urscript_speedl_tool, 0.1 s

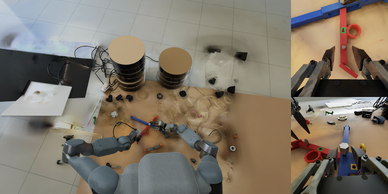R 34 1466 369, -90 35 26, 27 -1 96, 31. L -57 1454 274, 34 87 37, 75 -1 -67, 37. Camera 1517, 0 92 40, 100 0 0

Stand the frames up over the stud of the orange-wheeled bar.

speedl(in_tool([0.009, 0.004, 0.001, -0.03, 0.03, 0.02]), a=5) # right
rq_move(177) # right
speedl(in_tool([-0.015, 0.000, 0.028, 0.00, 0.00, 0.00]), a=5) # left
rq_move(160) # left
